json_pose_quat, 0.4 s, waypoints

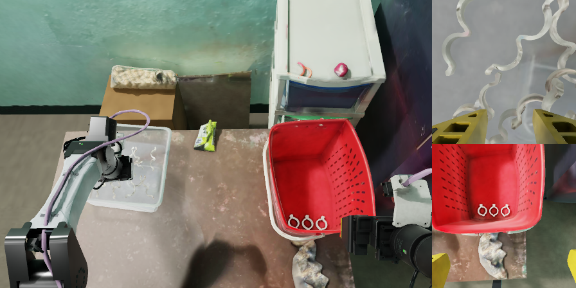R 278 -299 312, 49 -2 -87, -1 -100 1, 94. L 493 258 33, 23 2 -97, 9 -100 0, 35. Camera 153 -1 864, 46 -2 -89, -1 -100 1
{"right": {"position": [0.278, -0.299, 0.312], "rotation": [0.008, 0.968, -0.005, 0.252], "gripper": 0.094}, "left": {"position": [0.493, 0.258, 0.033], "rotation": [0.007, -0.992, -0.047, -0.114], "gripper": 0.035}}

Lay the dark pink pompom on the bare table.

{"right": {"position": [0.305, -0.301, 0.315], "rotation": [0.013, 0.960, -0.004, 0.279]}, "left": {"position": [0.491, 0.259, 0.062], "rotation": [0.006, -0.992, -0.045, -0.116], "gripper": 0.036}}
